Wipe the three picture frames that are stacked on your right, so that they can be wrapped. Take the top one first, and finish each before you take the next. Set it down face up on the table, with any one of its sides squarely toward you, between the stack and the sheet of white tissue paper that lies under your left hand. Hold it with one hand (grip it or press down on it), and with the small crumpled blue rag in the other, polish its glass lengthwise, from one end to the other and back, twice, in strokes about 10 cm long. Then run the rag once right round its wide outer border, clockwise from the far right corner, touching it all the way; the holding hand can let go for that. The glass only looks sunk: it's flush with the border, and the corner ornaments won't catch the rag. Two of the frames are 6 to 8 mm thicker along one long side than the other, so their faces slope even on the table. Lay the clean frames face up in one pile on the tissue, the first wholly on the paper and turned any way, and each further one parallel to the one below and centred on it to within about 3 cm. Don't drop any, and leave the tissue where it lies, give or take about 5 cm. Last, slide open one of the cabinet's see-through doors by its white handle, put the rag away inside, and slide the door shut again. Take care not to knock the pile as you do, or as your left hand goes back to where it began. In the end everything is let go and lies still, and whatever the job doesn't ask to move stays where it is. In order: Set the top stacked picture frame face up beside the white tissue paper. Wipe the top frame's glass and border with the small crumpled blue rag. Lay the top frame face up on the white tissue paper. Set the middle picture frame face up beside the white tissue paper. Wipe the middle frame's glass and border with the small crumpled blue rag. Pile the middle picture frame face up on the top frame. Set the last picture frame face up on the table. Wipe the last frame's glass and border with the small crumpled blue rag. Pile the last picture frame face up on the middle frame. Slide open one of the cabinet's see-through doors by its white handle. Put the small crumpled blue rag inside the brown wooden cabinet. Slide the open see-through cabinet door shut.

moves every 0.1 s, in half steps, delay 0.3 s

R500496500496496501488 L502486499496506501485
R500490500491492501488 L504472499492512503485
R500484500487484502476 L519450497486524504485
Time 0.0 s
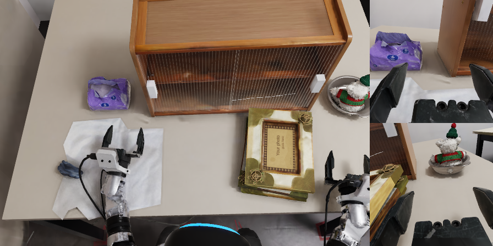C563 R591700319516505599599501484081e557689242 L445698341515490598599493484082e449696255

R500480500482480502481 L535440496480532506492
R497478499478478503491 L558448490476538507487
R494478499476478504500 L573464487476538507490
R494478499478476503485 L581482484476538507462
R496478501478478503485 L582488486478536510466
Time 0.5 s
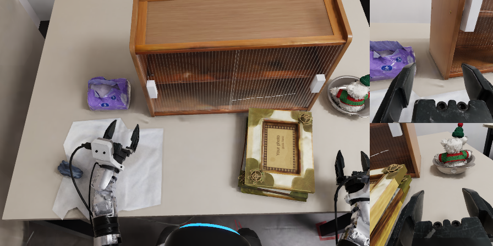C563 R591696319504515599600499496052e562686241 L449689340532502595595497468056e442693255

R494478502479478502487 L581494484479536512462
R493480500477478501493 L581496484480538513478
R490482499478478500489 L578500484478538514494
R488484501477480498492 L578500484479536516500
R486488500477480498482 L577502482481536518500
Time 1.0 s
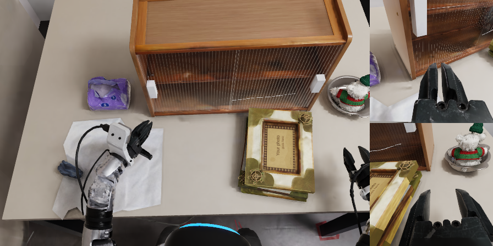C563 R589690319486531594599499515032e569678242 L467686338556521580582497443000e437688261

R484490501479480497485 L577504482481536518500
R484494501478480496493 L575504483482536519500
R484496501478480493500 L572506486483534521500
R486498500477480491492 L570508487484534523500
R486500500477480491493 L570508487484534523500
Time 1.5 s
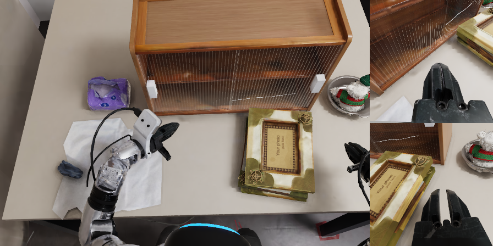C563 R584687320470546584594500533008e574670247 L486685334572539557562499422000e437681273

R487502502479480490500 L572508488487532523500
R487504502479482490500 L573508490488530522500
R494504499486488493500 L547506495491518516500
R494502499488492493500 L541504497495510511500
R493500500491494494500 L540498499497504507500
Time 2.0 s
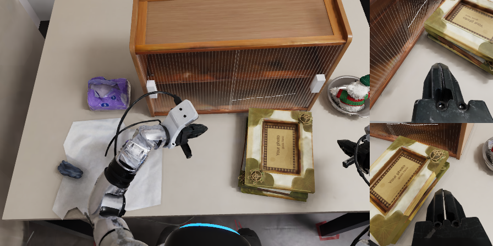C563 R579686322460560569587501550000e575664253 L504685331577556531537500407000e444673285

R491494504494494494500 L546492501499504503500
R492494503495494496500 L534492504499502503500
R495492503497496495500 L526490507
R496492505 L522488507
R496494505 L519488507
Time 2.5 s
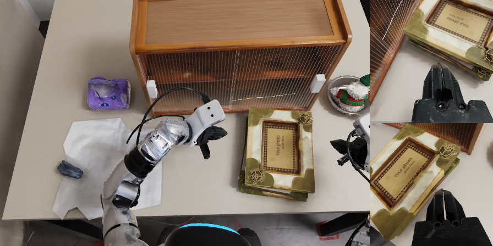C563 R575687322457567561582501557000e575662256 L514687328576562522530499404000e452670290

R496490505502500499500 L516488506
R496490505 L514486507
R494492506 L514486507
R493492507502502499500 L516486506
R497492507 L512486507
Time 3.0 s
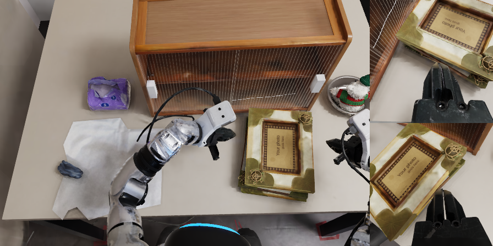C563 R573687322456569558581501559000e575662257 L518687327575562522529498404000e456670291

R501492504 L506486508
R503492505 L501486512
R503490505 L499486510
R503492505 L501484509
R503492505 L502486506
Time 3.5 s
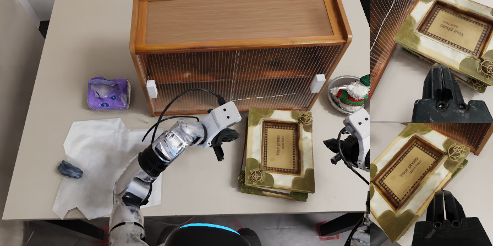C563 R572687322457569557581501559000e575662257 L520687327575563522530498404000e457670292

R503492505 L502490506
R502494503 L499496503
R501496502
hold
hold
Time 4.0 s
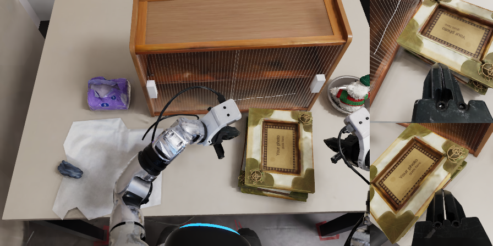C563 R572687323457569559581501559000e574662257 L521686328575562523530499405000e458670292

hold
R502510499495498496500 L503512501500502507500
R502520496491496494500 L504528499497504514500
R503542491482494488500 L511556498492504524500
R502556484477494484500 L513574494489506531500
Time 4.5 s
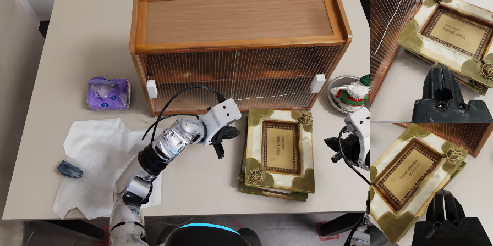C563 R573686323457569559581501558000e574662257 L521685328575562524530500405000e459669292

R499564488480496484500 L511580495492504527500
R498566489485496488500 L506578498494502521500
R495556496491498494500 L509562499498502511500
R494548494495498496500 L509552499499502506500
R486530497 L517532496
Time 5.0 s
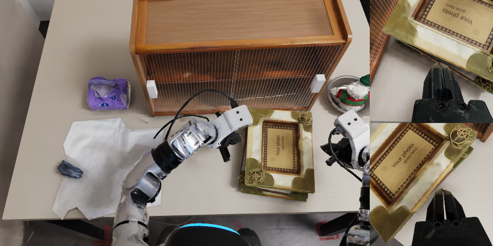C563 R572697321462579548579501561000e573663259 L523698328564575518527500404000e464669293

R480516499 L524518496
R472504502 L530506494
R468500499 L534498494
R458494499 L546488486
R451490499499494506500 L558478478499506496500
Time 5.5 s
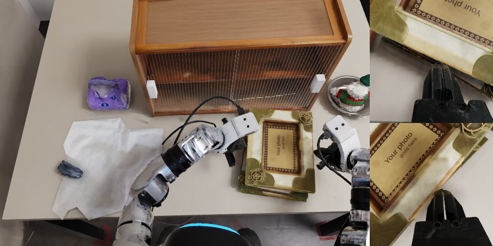C563 R570702322465581548580499560000e572666259 L526705328561577518528500404000e468670292

R450490500499490510500 L557476474498510494500
R445476501501486512500 L558458468498514489500
R442460500502484513500 L562440463497518485500
R443454502503482515500 L563434461499520484500
R445458501503482515500 L562438456498524482500
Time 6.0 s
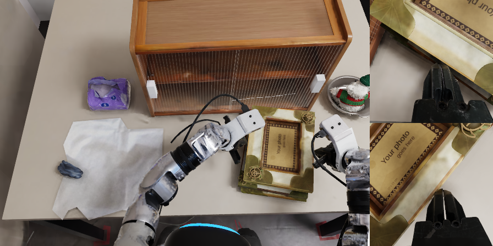C563 R570701321473583548584496555000e573665258 L527705331553582524536503407000e473668293

R445474501501480516500 L563454453498524482500
R443484502501480516500 L561464454497526481500
R445490503502480518500 L560470457497524481500
R446492502501480516500 L562470456498526482500
R446492502501480516500 L562470456498526482500
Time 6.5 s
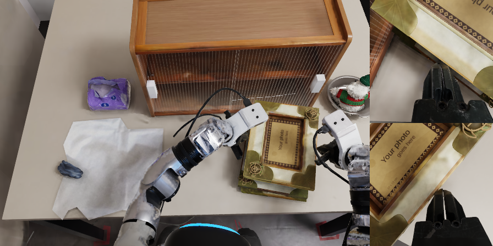C563 R570695321475583549584494553000e574663258 L527699331552582525538504408000e474665293

R446494502501480516500 L562470456499526481500
R446494502501480516500 L562470456498526482500
R446494502501480516500 L562470456498526482500
R446494502501480516500 L562472456498524482500
R446494502501480516500 L562472456498526482500
R446494502501480516500 L562472456497526481500
R431494501501476516500 L547472454498524482500
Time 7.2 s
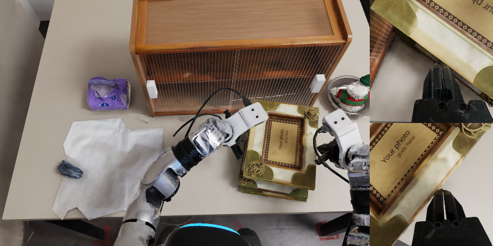C563 R570695321475583549584494553000e573663258 L527699331552582525538504408000e472665294

R417496498501472516500 L531472453498522482500
R391496496502466518500 L504472449498522482500
R376496494502462518500 L491472446498520482500
R395496493501468516500 L507472450498522482500
R392494490500468514500 L507472450496522483500
R382494490501466516500 L497474452496520483500
R392494490501468516500 L508474454498522482500
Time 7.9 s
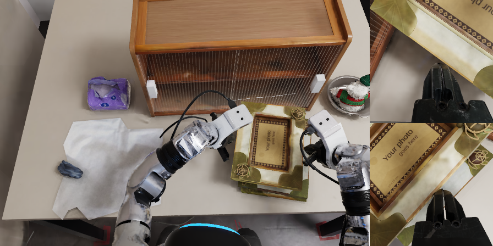C563 R560695321469583547579495561000e572665259 L516699329551582526541504409000e464668293

R394492489500468514500 L507476452498522482500
R383490487500466514500 L497476452496522483500
R393492487498468516500 L506476455496522483500
R392492483498466516500 L506478455496522483500
R382492482501464516500 L496480455495520482500
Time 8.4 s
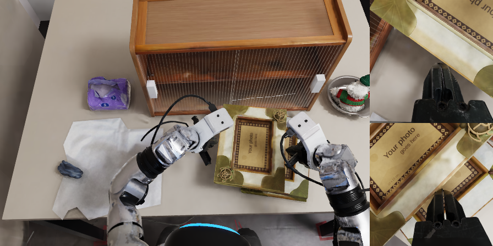C563 R547695320465583544574495567000e570667262 L503698327549582528543505410000e453669291

R392492483501466516500 L507478460498520482500e459490486
R391490481500466514500 L505478461498522482500e458486485
R384488481500464514500 L497482459498522482500
R396490481500466514500 L509484463498522482500
R395490479500466514500 L507480464497520481500
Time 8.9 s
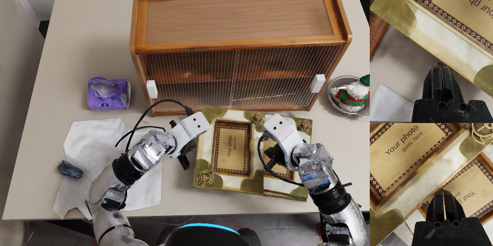C563 R535696320461582541568496573000e566669266 L491697325548583529546505411000e442668286

R385488478500464514500 L494480466497520481500
R392486478500466514500 L503482469498520479500
R395488476502466513500 L506482469498520479500
R385488476502464513500 L493484468498518479500
R393486477503464515500 L503484472499518481500
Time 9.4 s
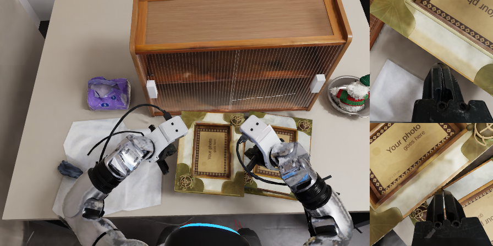C563 R522697319456582536561498579000e560671271 L477698322546584529548505412000e432665279

R410504481502470513500 L518502473499520481500
R415526480501474512500 L522522476499520481500
R415546480497474507500 L522546478499516484500
R427556481494474499500 L536554486501514483500
R440550482494476499500e476508507 L547546488502516482500
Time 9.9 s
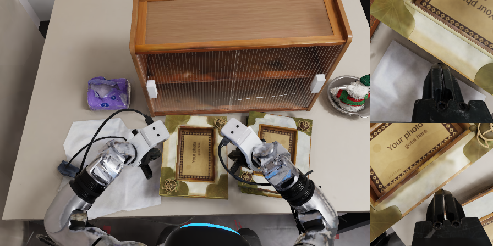C563 R512701318455583532556499583000e555673274 L468701319545584529549504413000e426664273

R442540481496476505500 L549538487501516480500
R450520478499476513500 L535522488502516482500
R461508481501478516500 L524514489501516483500
R477502479501480516500 L507506488499516484500
R493502478499482513500 L493504490497514485500
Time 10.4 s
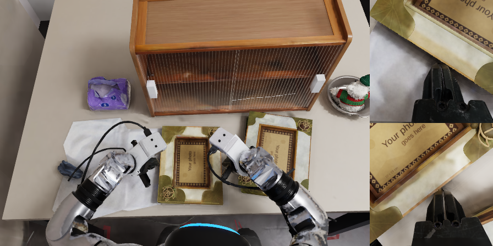C563 R511714318462588528554497584000e552676274 L466713319546584530550504413000e426668269

R501490480498486511500 L486492493499508491500
R507478486497490507500 L477480498
R507460493499498506500 L476464499499496498500
R501444494503502508500 L485452496498492494500
R489440495508512516500 L487452494501480490500
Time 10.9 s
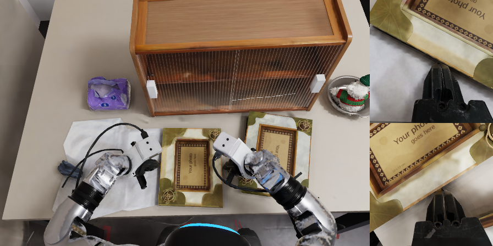C563 R511712315453585525547500588000e555676271 L465712318554580527543501410000e424668266

R484442494513520523500 L487456494504468488500
R471460496515522526500 L479464497507460486514
R462474497516520523500 L471468500509460484509
R470486498510512515500 L461476502509458489523
R486494500506508506500 L456482506509456492518
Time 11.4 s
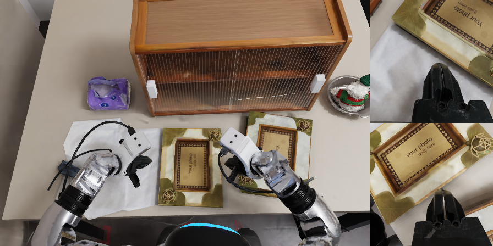C563 R510701314447577535555501583000e556677270 L461703317553576537557500418004e421664261

L452486503508456494530
R495502496 L451490502507456496521
R498502497e507496500 L451492499505456497513
R495502496e507494500 L451494499505456497500
R491502494 L449496496505454497500
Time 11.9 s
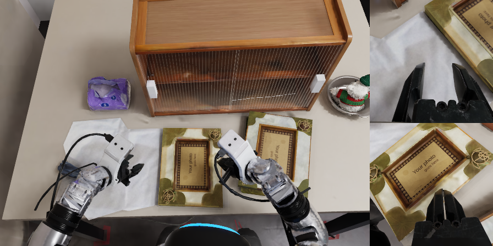C563 R506700315445572542561501579000e553682268 L452701317542571557581500441045e420665252

R493500497 L446498495503454498500
L447500492502456499500e504510473
L447502492502456499500e505508475
L448502491502456499500
L450500493503456498500
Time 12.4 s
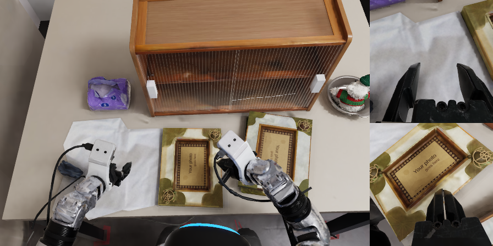C563 R506700314444572542560501580000e554681268 L441700317520567571596501472049e421669245

L449504488503456501500
L448506487503456501500
L448506487503456501500
L447504490503456501500
Re511492502 L447504490503456501500
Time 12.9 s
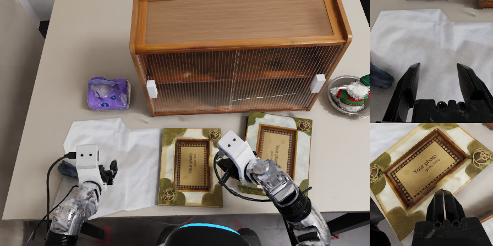C563 R506700314444572542560501580000e554681268 L431700317495564577600501505049e423673242

Re511490502 L446504488500454500500
R498502497 L445508486500454500508
R496500498 L447508485500454500508
L447512485498454501509
L451512485496458501505
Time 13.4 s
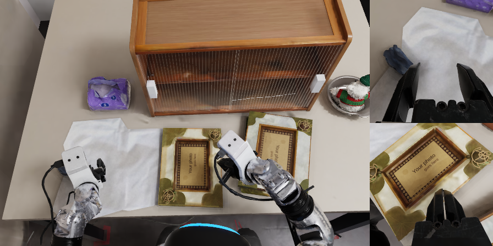C563 R506700314444572542560501580000e555680268 L420699316469560574592500538052e426679242

L467514486494472499500
L473514484494476499505
L477514487494478499505
Re511490502 L476512489494478499500
Re511490502 L478514488494482499500
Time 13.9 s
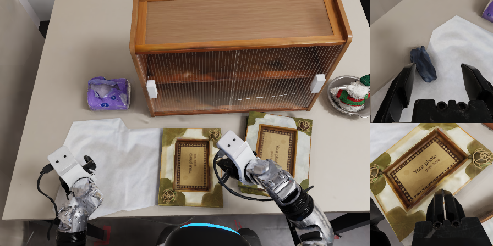C563 R506700314444572542560501580000e555680268 L411699315450559563578500562062e428682246

L482514488494486499500
L485512488496486501500
L483510489496486501500
L482510491494486502500
L486510490494490502500
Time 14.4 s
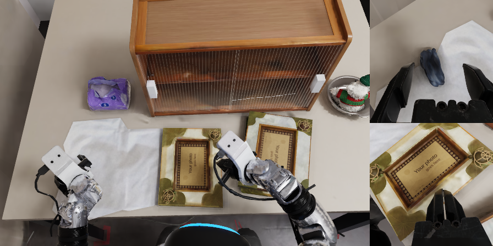C563 R506700314444572541560501580000e556679268 L407699315443560556570499572064e429683248

L493512490494494502500
L496510491
L497510492
L498508494
L498508494
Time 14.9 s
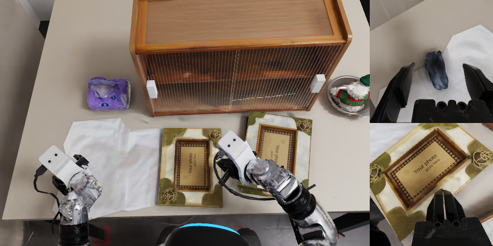C563 R506700314444572542560501580000e556679268 L405699314439560552565499576064e429683249

L498506494
L497504495
L498502497
hold
hold
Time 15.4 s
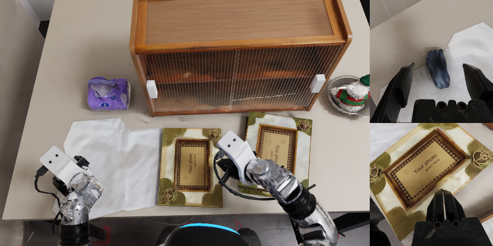C563 R506700314444572542560500580000e556679268 L405700314439561551565501576064e429684249

hold
L497510507500496500500
L496522512500490500500
L492540517502486499500
L489554519500486500500
L487552516500492500500
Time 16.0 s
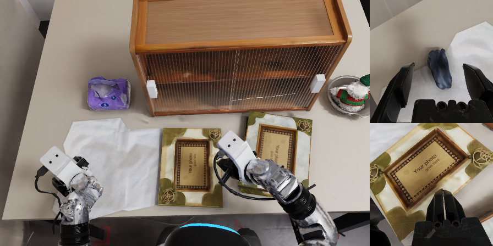C563 R506700314444572542560500580000e556679268 L404701314437560549562502578064e430684250

L489546512
L494532506
L499522506
L502508506502500499460
L503504505502500499460
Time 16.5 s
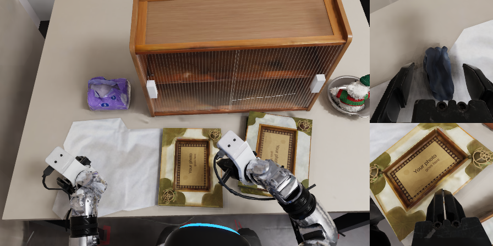C563 R506700314444572542560500580000e556679268 L402712317434561545558502582064e433687253

L506500506502502499460
L505500504502502499468
L505500504502502499469
L505500504502502499470
L505500504502500499470
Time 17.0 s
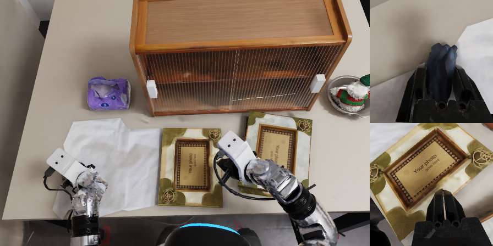C563 R506700314444572542560500580000e556679268 L401713317434561545557502582031e433687253

L502492503
L502484503
L501472502
L498458501
L498460501
L501468502
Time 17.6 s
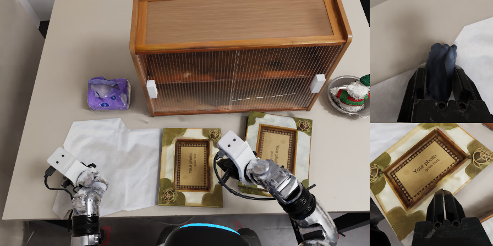C563 R506700314444572542560500580000e556679268 L402711317435561545558502582029e433687253

L500482500
L498488501
L498492501
L497494499
L498494501
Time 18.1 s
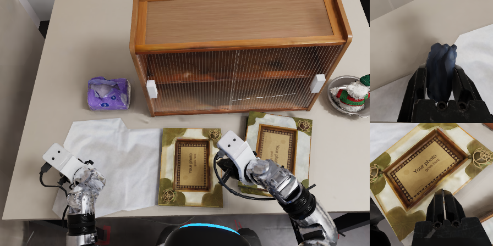C563 R506700314444572542560500580000e556679268 L402706318435561545558501582029e432686254

L498494501
L498498501
hold
hold
hold
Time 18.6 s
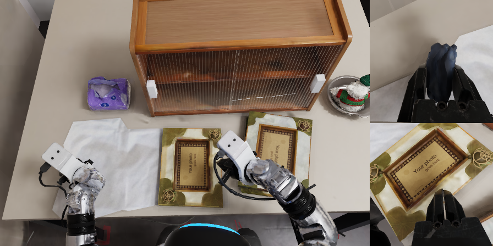C563 R506700314444572542560500580000e556679268 L402706318435561545558501582029e431685254

hold
L506492501500508500490
L514486503500516500490
L535484506500530500490
L552486509499538498490
L561490512499544498490
L564494513499546498490
Re510490501 L565498512500544500490
